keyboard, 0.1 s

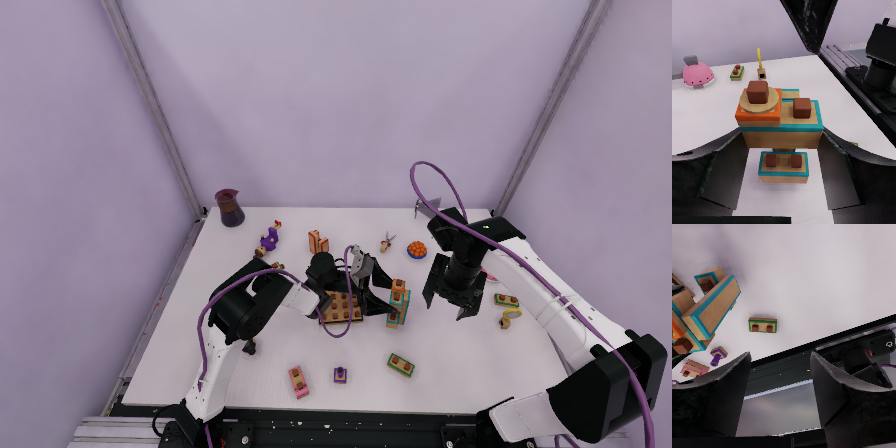R 243 628 351, 10 98 18, 89 0 -46, 60. L 146 682 409, 96 -13 -25, -25 1 -97, 63. Camera 825, 0 71 70, 100 1 0

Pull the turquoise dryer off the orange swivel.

R> x1 L> d3 f4 s5 e2 x41
